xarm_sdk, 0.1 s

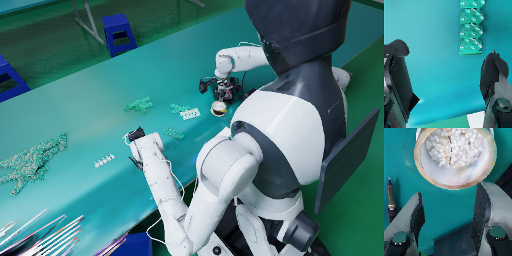R 476 -257 106, 0 0 -100, 77 -64 0, 40. L 379 289 125, 39 -12 -91, -24 -97 2, 54. Camera -174 501 999, 50 -42 -76, -65 -76 0
right.set_servo_cartesian([475.6, -257.0, 106.2, -179.9, 0.3, 50.1])
right.set_gripper_position(282)
left.set_servo_cartesian([378.8, 289.5, 125.3, 178.7, -24.1, -13.4])
left.set_gripper_position(382)

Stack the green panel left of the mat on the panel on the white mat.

right.set_servo_cartesian([475.6, -257.0, 106.2, -179.9, 0.4, 50.2])
right.set_gripper_position(286)
left.set_servo_cartesian([387.2, 273.4, 98.6, 179.7, -14.8, -14.2])
left.set_gripper_position(374)
